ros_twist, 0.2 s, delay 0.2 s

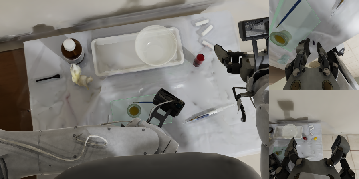R 460 -243 184, 82 12 -56, 14 -99 0, 121. L 262 -42 16, 13 -9 -99, -57 -82 -1, 20. Camera 184 5 997, 21 -1 -98, -3 -100 0

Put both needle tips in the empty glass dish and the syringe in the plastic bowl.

right_twist: {linear: {x: 0.000, y: 0.000, z: 0.000}, angular: {x: 0.00, y: 0.00, z: 0.00}}
right_gripper: {position: 0.121}
left_twist: {linear: {x: -0.001, y: -0.002, z: -0.004}, angular: {x: 0.00, y: 0.00, z: 0.00}}
left_gripper: {position: 0.019}
